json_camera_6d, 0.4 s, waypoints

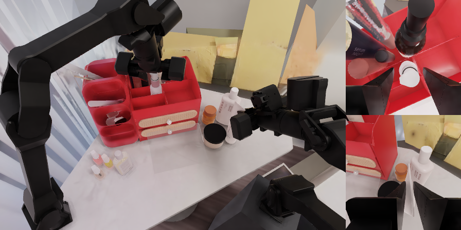R 210 -7 529, -37 -18 91, 89 -35 29, 10. L -56 -110 541, 6 31 95, 99 13 -10, 48. Camera 571, 0 -63 -78
{"right": {"position": [0.210, -0.007, 0.529], "rotation": [-0.262, -0.921, -0.290, 0.892, -0.345, 0.292], "gripper": 0.010}, "left": {"position": [-0.056, -0.110, 0.541], "rotation": [0.155, -0.942, 0.297, 0.986, 0.130, -0.101], "gripper": 0.048}}

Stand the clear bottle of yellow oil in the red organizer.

{"right": {"position": [0.197, -0.079, 0.454], "rotation": [-0.258, -0.912, -0.318, 0.891, -0.352, 0.285], "gripper": 0.001}, "left": {"position": [-0.071, -0.067, 0.497], "rotation": [0.154, -0.944, 0.292, 0.986, 0.129, -0.102], "gripper": 0.051}}
